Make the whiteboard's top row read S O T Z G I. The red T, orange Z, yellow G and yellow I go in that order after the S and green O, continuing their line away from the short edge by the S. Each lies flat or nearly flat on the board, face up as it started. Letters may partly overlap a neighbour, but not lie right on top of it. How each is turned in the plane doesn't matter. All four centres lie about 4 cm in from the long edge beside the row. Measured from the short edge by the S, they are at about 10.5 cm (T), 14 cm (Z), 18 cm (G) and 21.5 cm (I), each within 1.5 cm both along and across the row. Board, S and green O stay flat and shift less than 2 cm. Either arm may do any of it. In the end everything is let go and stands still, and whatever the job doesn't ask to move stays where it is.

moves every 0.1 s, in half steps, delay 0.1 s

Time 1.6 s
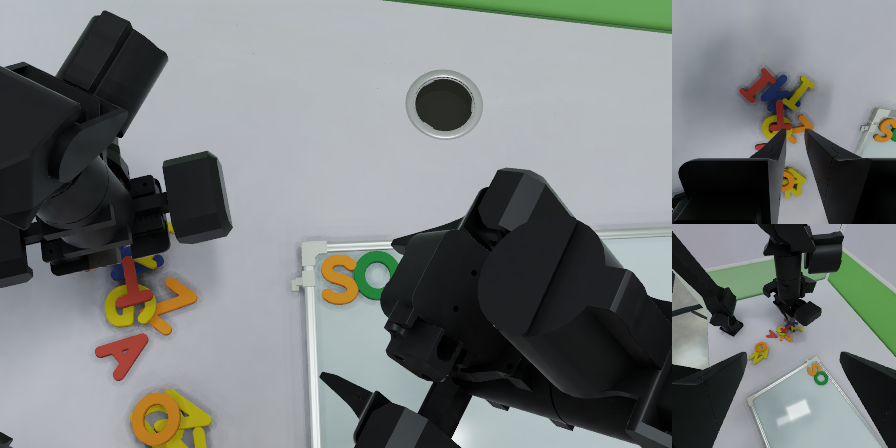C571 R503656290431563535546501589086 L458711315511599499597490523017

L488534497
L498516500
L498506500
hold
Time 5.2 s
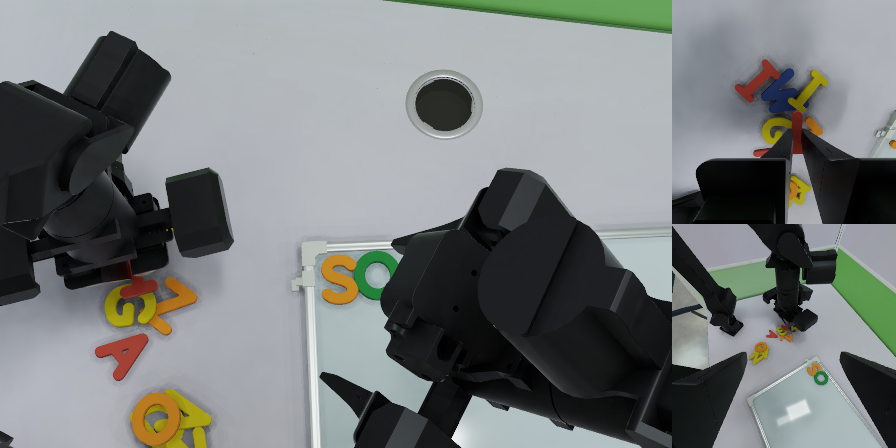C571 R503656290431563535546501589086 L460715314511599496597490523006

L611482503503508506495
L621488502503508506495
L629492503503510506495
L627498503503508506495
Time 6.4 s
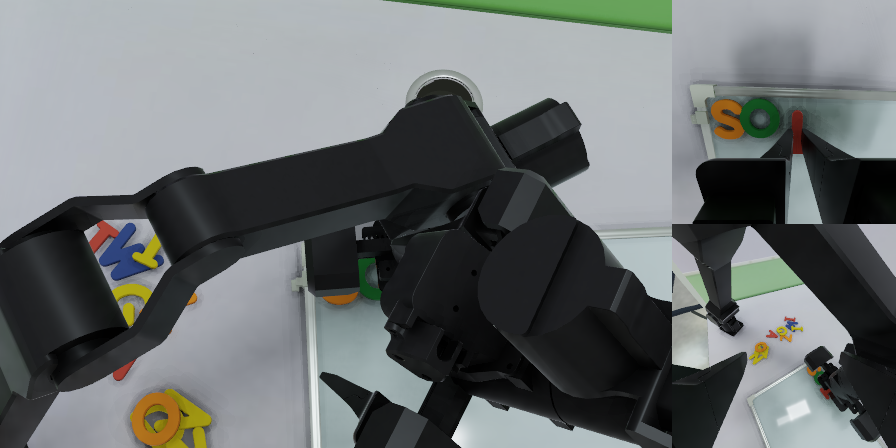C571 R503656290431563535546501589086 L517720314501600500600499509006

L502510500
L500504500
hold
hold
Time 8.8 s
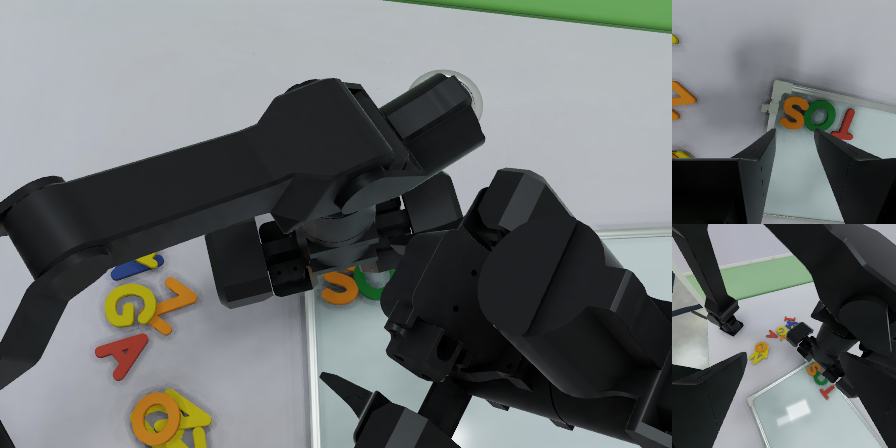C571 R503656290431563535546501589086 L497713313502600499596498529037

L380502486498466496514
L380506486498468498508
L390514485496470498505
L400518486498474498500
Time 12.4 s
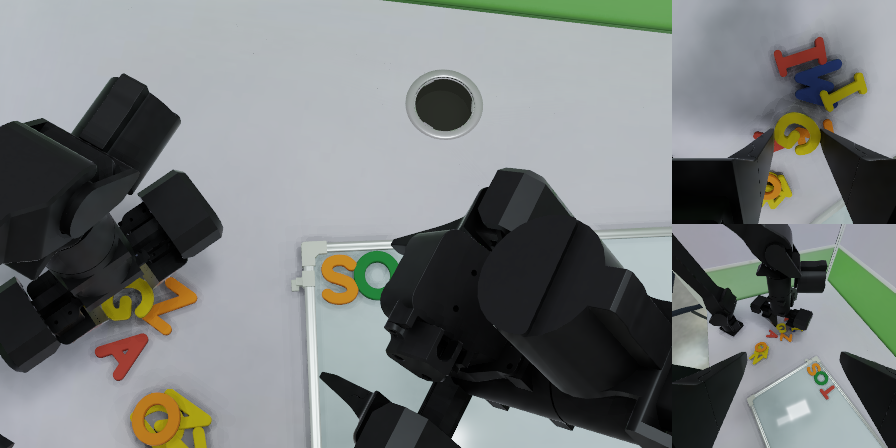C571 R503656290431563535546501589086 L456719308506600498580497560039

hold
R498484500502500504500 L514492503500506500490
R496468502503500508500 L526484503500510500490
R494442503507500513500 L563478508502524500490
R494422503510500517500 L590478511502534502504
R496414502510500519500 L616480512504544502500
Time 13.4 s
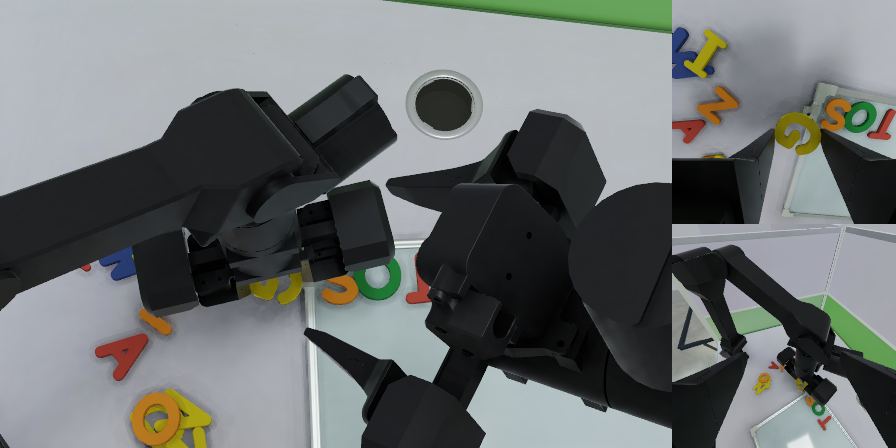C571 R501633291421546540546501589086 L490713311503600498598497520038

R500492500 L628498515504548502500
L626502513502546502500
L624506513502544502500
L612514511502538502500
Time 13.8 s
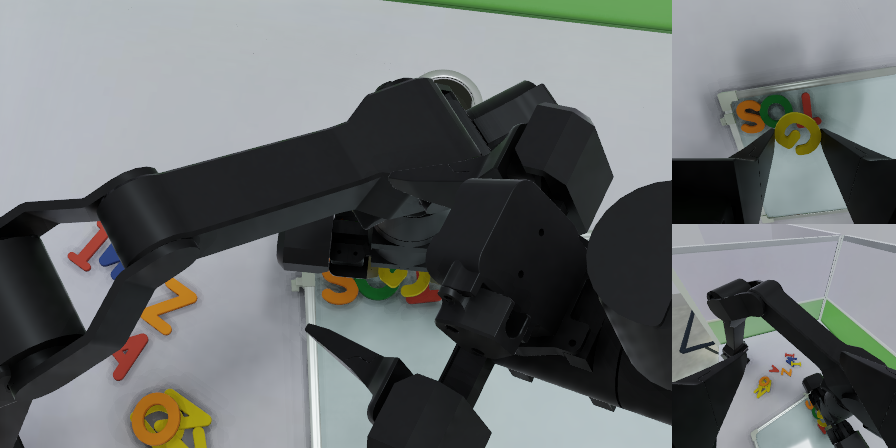C571 R501631290420545540545501589086 L516714314502600499599498487038

L598518510502532500500
L573526506502520500500
L555530506502512500500
L530528503500506502500
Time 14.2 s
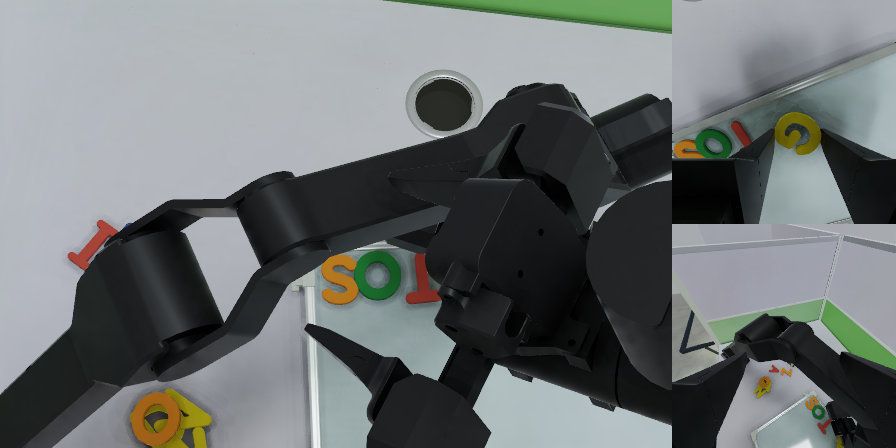C571 R501631291420545540545501589086 L533718315501600499595499468038

L512522503
L502512502
L500506502
hold
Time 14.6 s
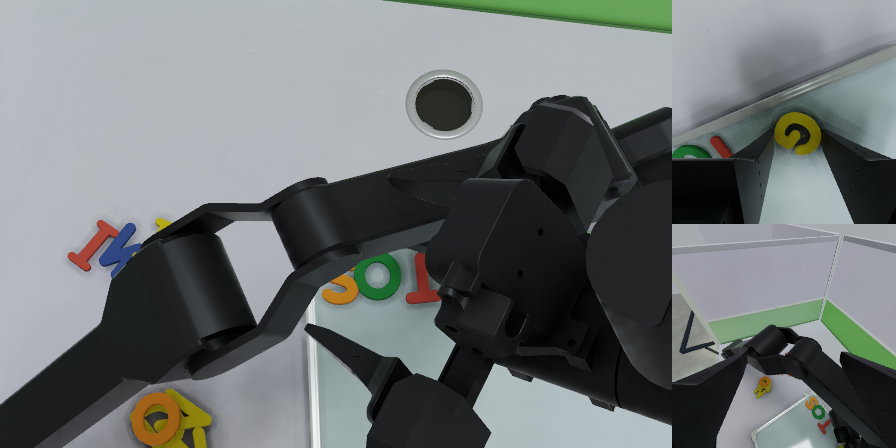C571 R501631291420544540545501589086 L536722315500600499594500467038

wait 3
L500502500
L500504500
L498504498500500500514
L500500500500500498512
L500500500500500500507
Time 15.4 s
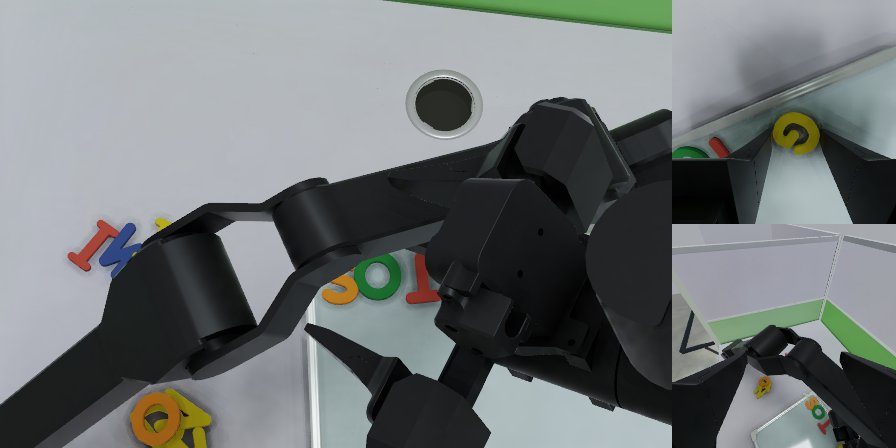C571 R501631291420544540545501589086 L536723315500600499594500467048

hold
hold
hold
hold
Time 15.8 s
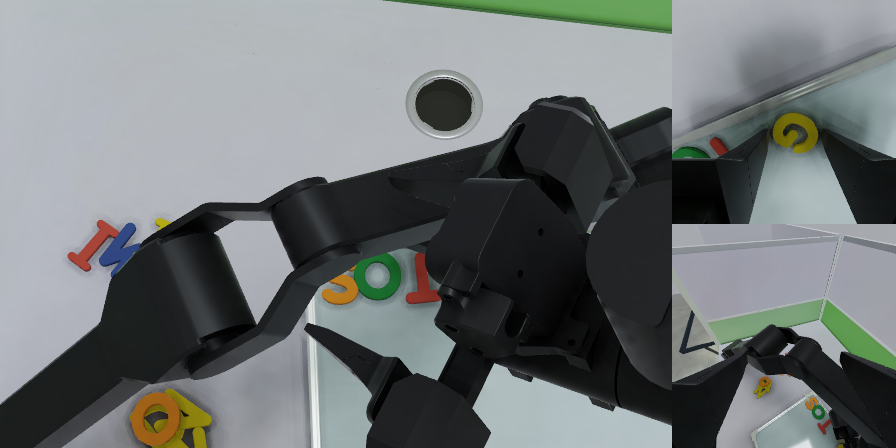C571 R501631291420544540545501589086 L536723316500600499594499467049

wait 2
L498484500
L498468500
L465460496502514500500
L432462489502526500500
L402474486500538500500
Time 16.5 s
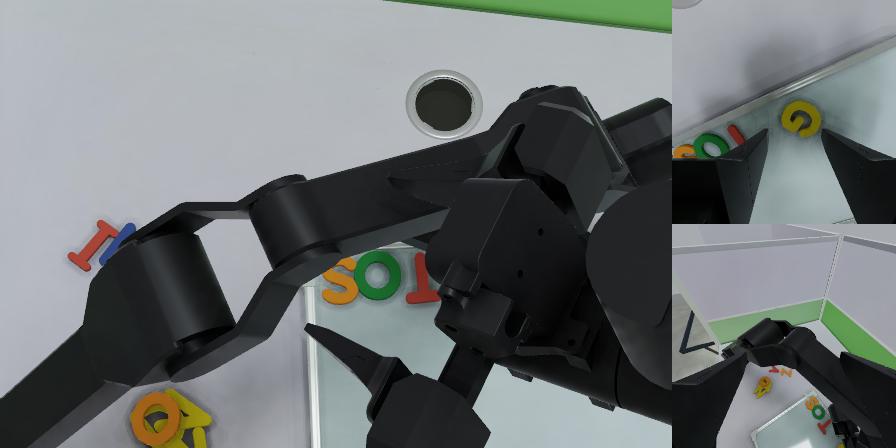C571 R501631291420544540545501589086 L531717315500600500592500461049

L390482485500542500500
L382490484500544500494
L382494484502544500494
L384500484502544500500
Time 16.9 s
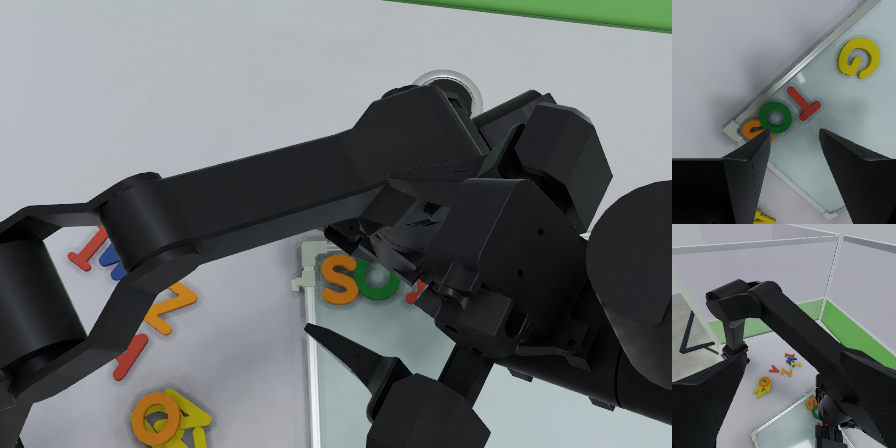C571 R501631291420544540545501589086 L509713312500600500577500436043

L384504482502544500500
L382508482500542500500
L382512482500540502500
L392518485500536502500
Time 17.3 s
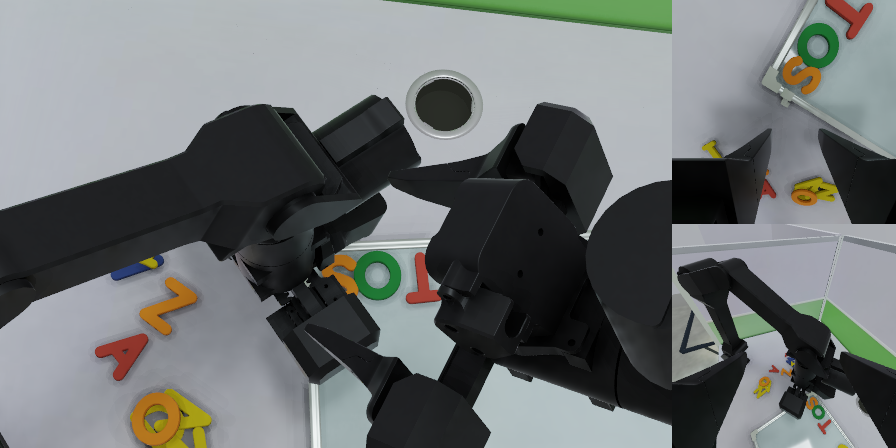C571 R501631291420544540545501589086 L485713309500600500555499416043

L402520486502534500500
L420522488502526500500
L437524490500518500500
L463524494500508500500
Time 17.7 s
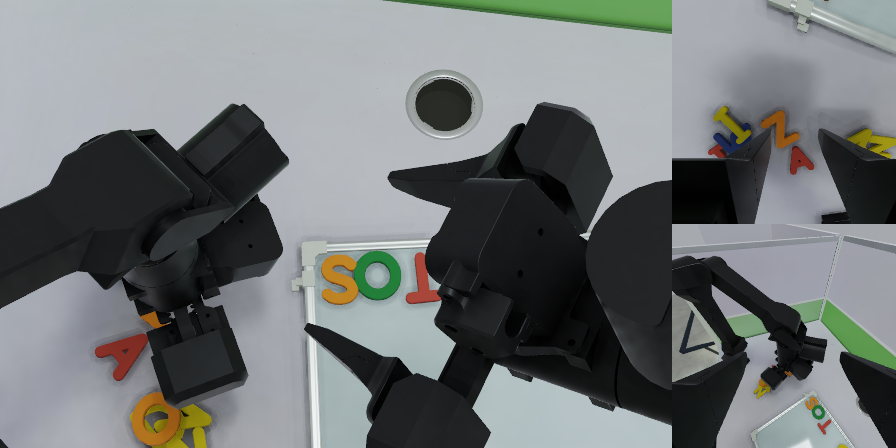C571 R501631291420544540545501589086 L467717306500600500536499407043

L482522498
L494512501
hold
hold
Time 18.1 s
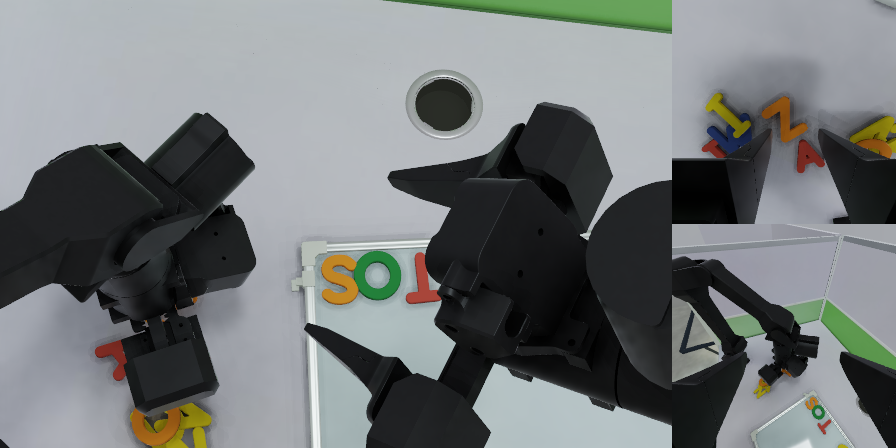C571 R501631291420544540545501589086 L463721306500600500534500406043

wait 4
L500506500
L500512500
L500514500
L500516500
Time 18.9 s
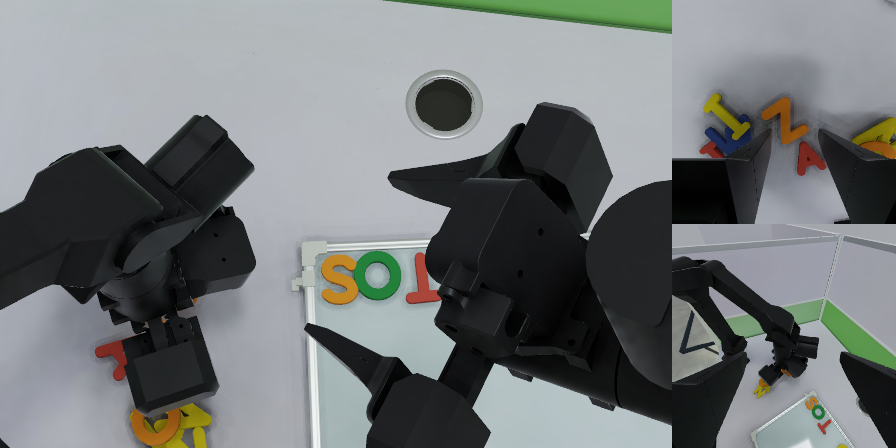C571 R501631291420544540545501589086 L463722306500600500534500406043

L500512500
L500510500
L500506500
hold
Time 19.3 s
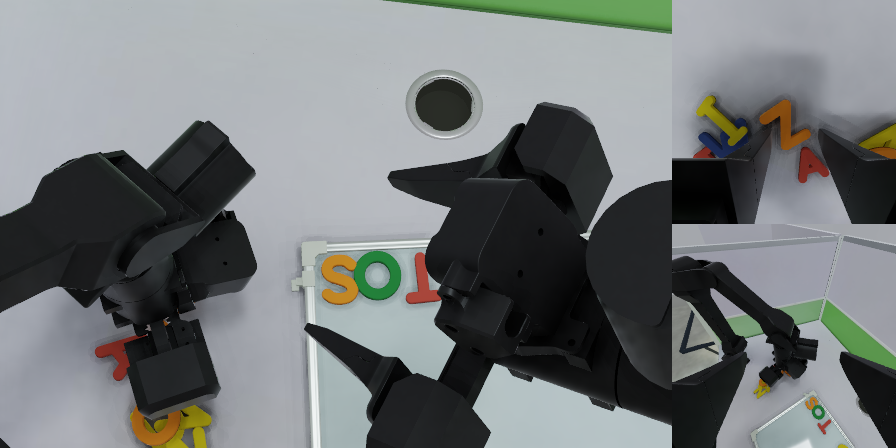C571 R501631291420544540545501589086 L463724306500600500534500406043

L498500500498500500474
L498500498498502500474
L500500500500500500488
L500500498500500500494
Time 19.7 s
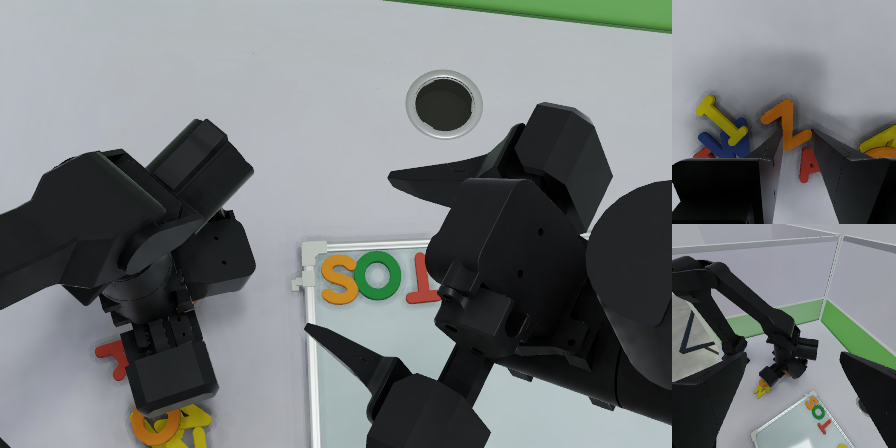C571 R501631291420544540545501589086 L463724306500600499534499406023

L500500500500500500494
L500500500500500500494
L500492500500500500504
L500482500
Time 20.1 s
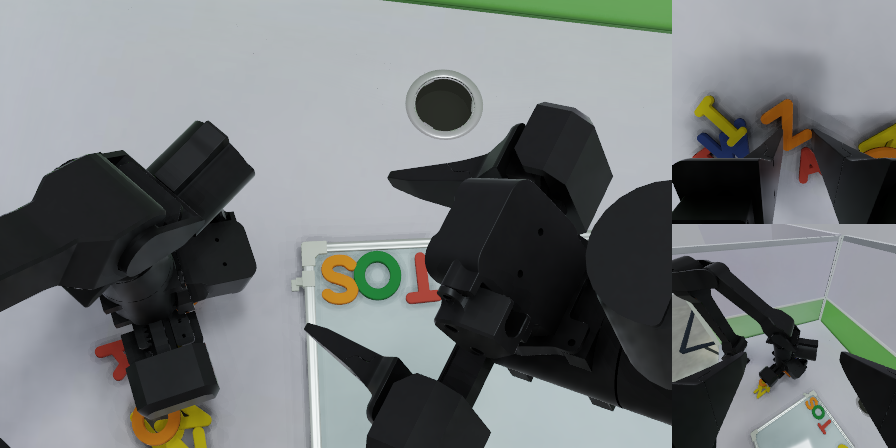C571 R501631291420544540545501589086 L463724306500600500534499406023

L500472502
L500468502
L500480500
L500494500
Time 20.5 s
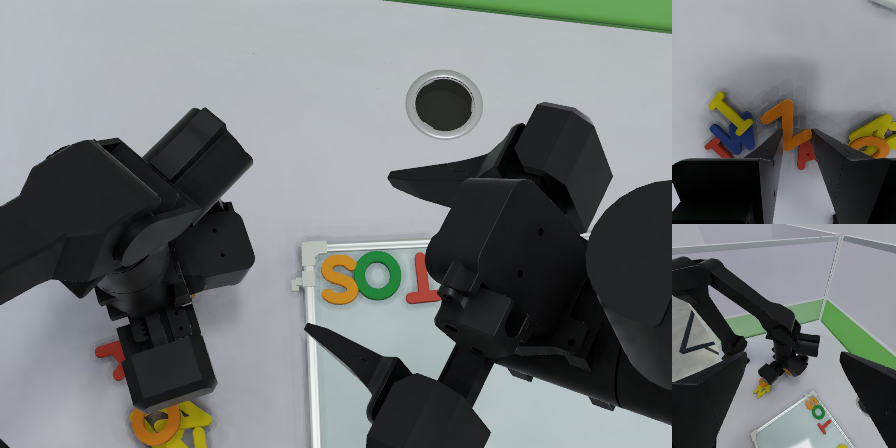C571 R501631291420544540545501589086 L463719306500600499534499406023

hold
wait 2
L512492499500496500500
L524482501500492500500
L559478508500480500500
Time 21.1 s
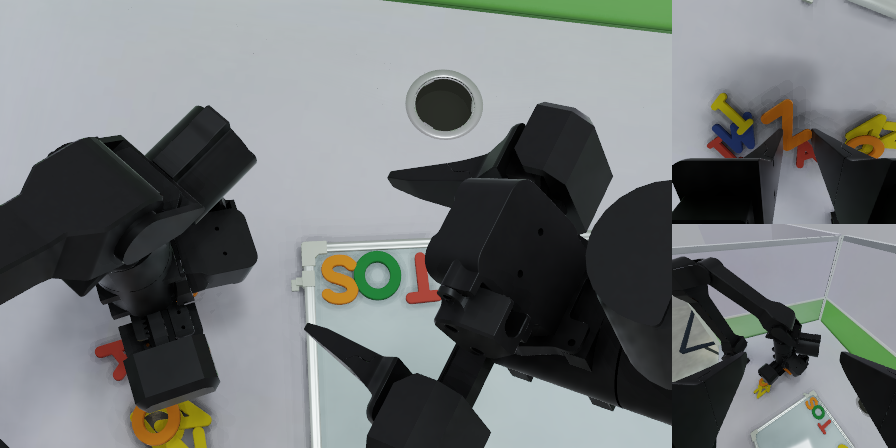C571 R501631291420544540545501589086 L464718306500600500535499406023

L588478511500470500500
L614480512500462498500
L620484512498458498500
L626490513498458500500
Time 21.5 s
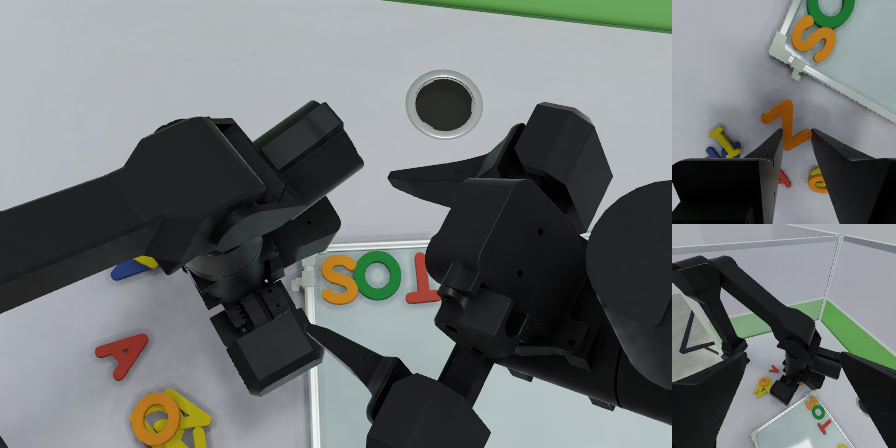C571 R501631291420544540545501589086 L483714308501600500554500416023

L628494513498458500500
L624502513500460500500
L622506513500462498500
L606514511500468500500
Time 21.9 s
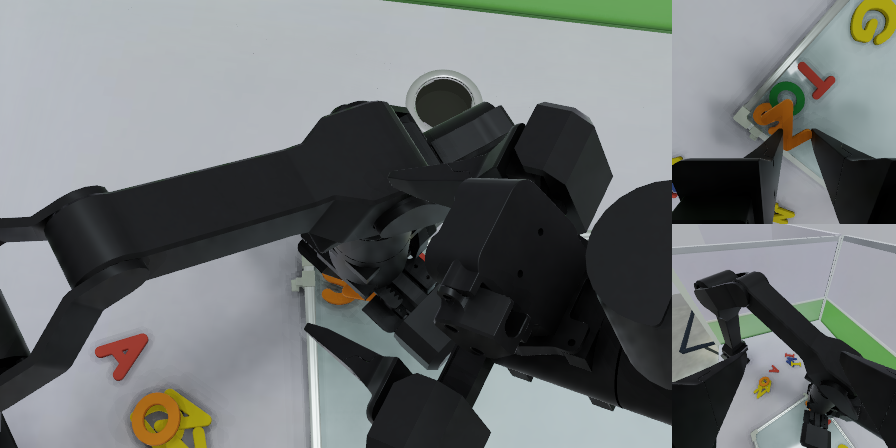C571 R501631291420544540545501589086 L508714311501600500575499434023

L593518508500472500500
L567526507500482500500
L549534505500488500500
L524532503
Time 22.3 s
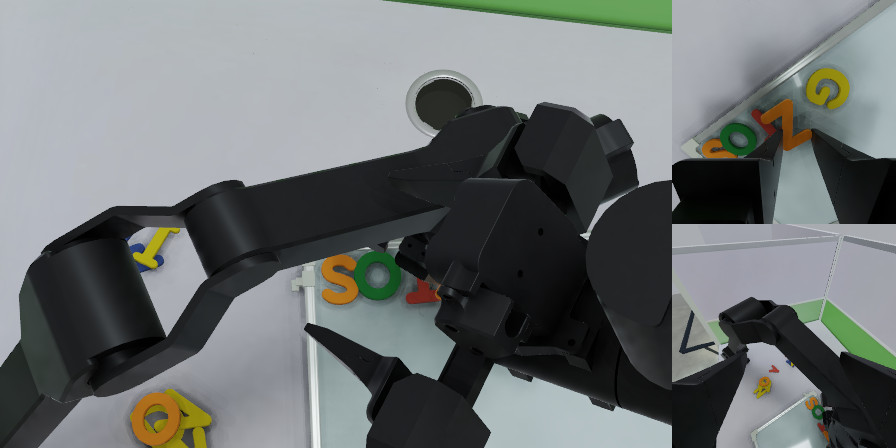C571 R501631291420544540545501589086 L525719312501600500585499448023

L510524503
L502512500
L500504500
hold
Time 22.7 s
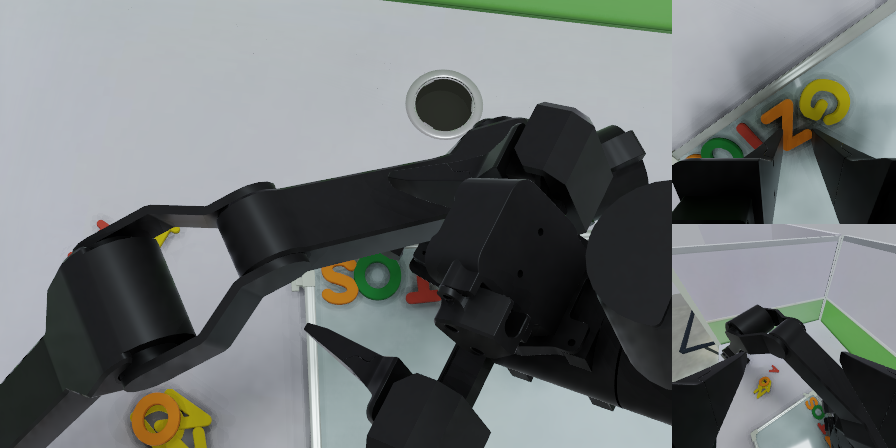C571 R501631291420544540545501589086 L527723312501600500586499449023

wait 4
L500500500498500500514
L500500500500500500512
L500500500500500500508
hold
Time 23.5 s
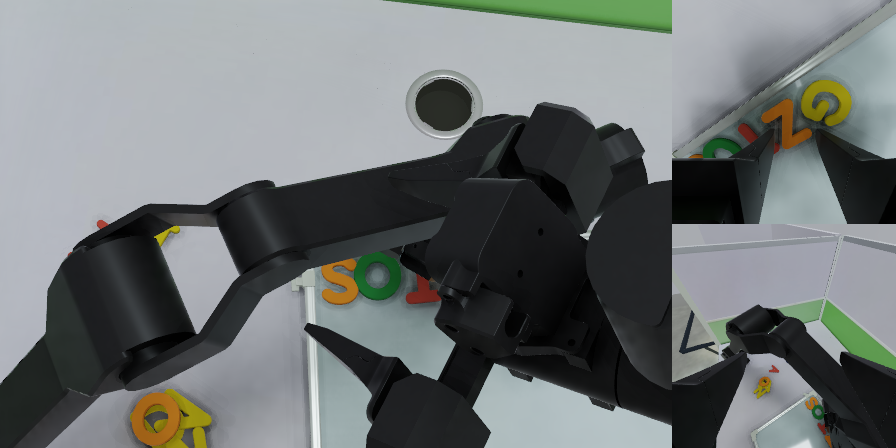C571 R501631291420544540545501589086 L527723313500600500586500449035

hold
hold
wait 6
L498486500
L498470500
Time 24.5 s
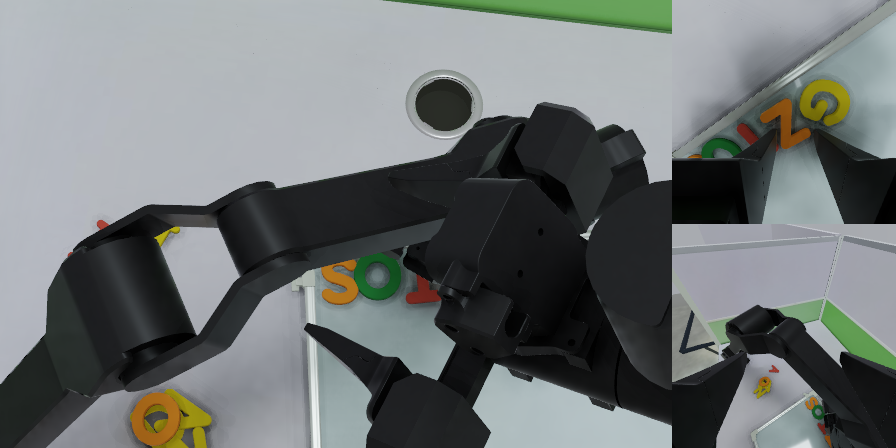C571 R501631291420544540545501589086 L527722312501600500586500449035

L462458506
L427456512500498500500
L393470519500496500493
L379480519500496500493
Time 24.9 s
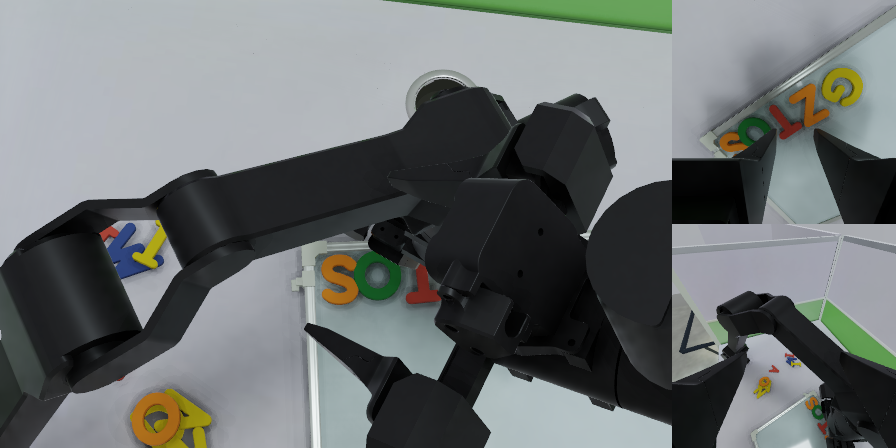C571 R501631291420544540545501589086 L517715314501600500587499450032

L369490520500496502500
L369496520500496502500
L370504522500496500492
L372508521500496500495
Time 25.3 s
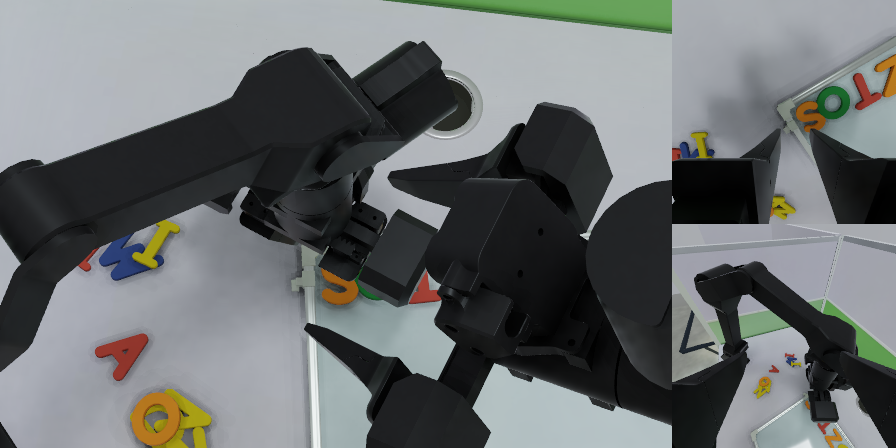C571 R501631291420544540545501589086 L492712319500600500588500453025

L381514518
L391518515500496500500
L417522513
L435526511
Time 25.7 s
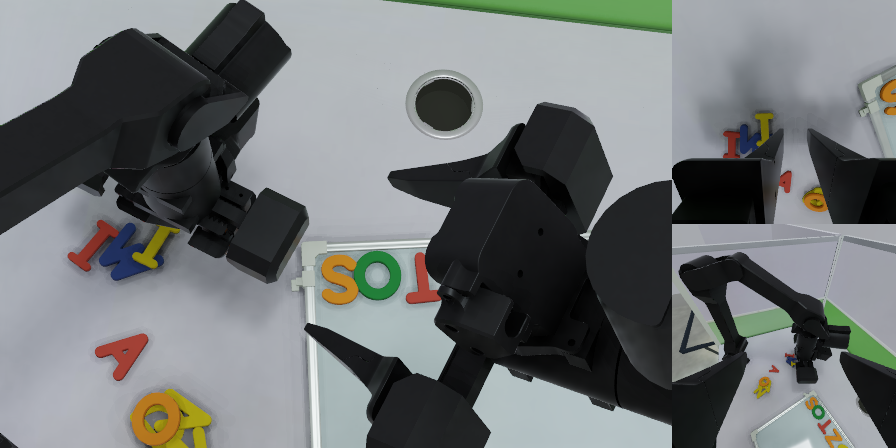C571 R501631291420544540545501589086 L468715323500600499589500455022

L462524506
L482522502
L496512500
L498506498
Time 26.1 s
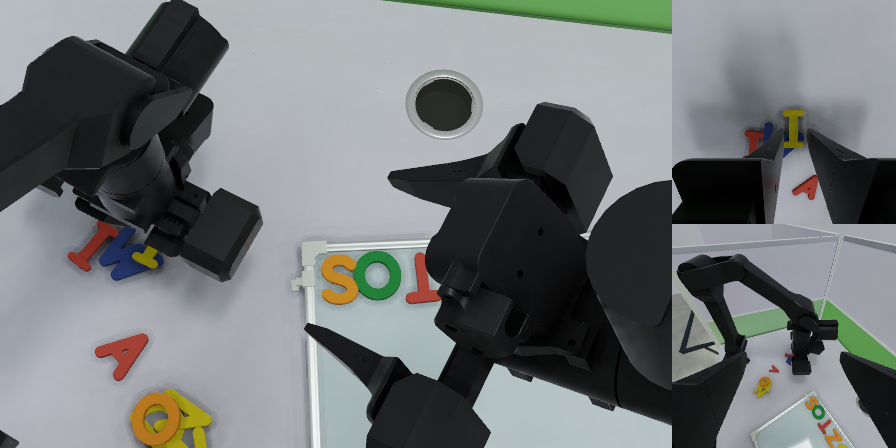C571 R501631291420544540545501589086 L461719324501600500589499455022

hold
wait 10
L500508500
L500516500
L500520500
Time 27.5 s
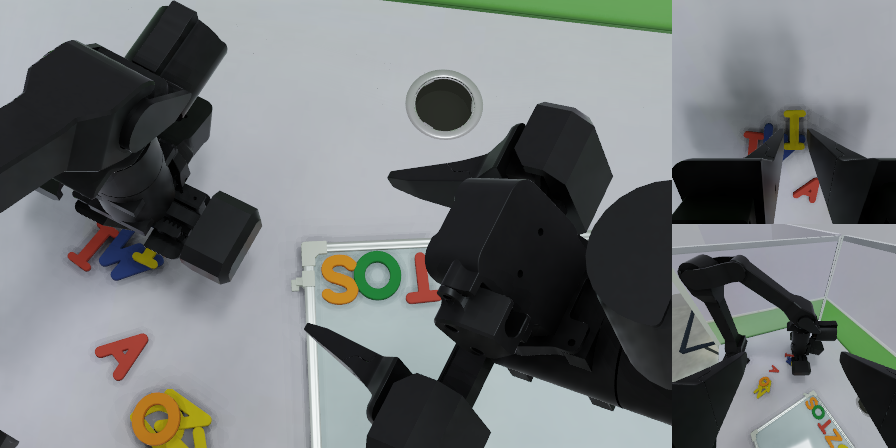C571 R501631291420544540545501589086 L461720324501600500589499455022

L500520500
L500516500
L500512500
L500506500
